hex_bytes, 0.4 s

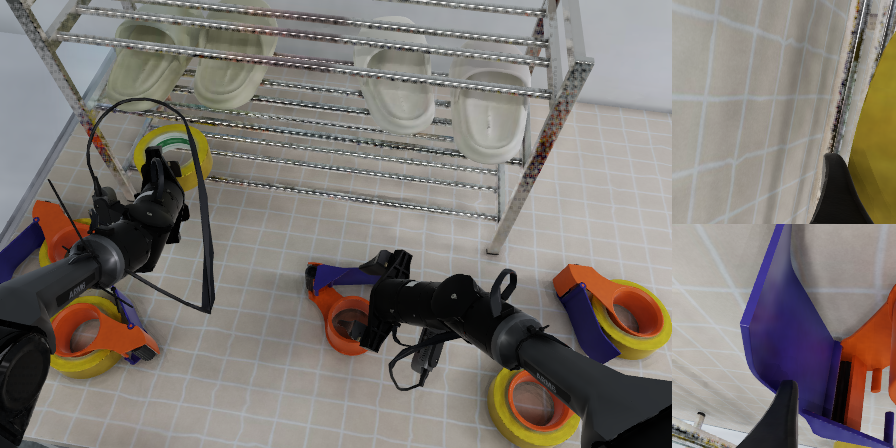R 34 711 332, -53 74 41, -37 23 -90, 82. L -258 650 503, -11 56 82, -7 -83 56, 42. Camera 768, 0 84 55, 100 0 0

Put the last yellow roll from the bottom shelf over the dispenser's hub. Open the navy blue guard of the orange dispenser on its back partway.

7527976B48048067293F353565A4C07235BFB7AFFF
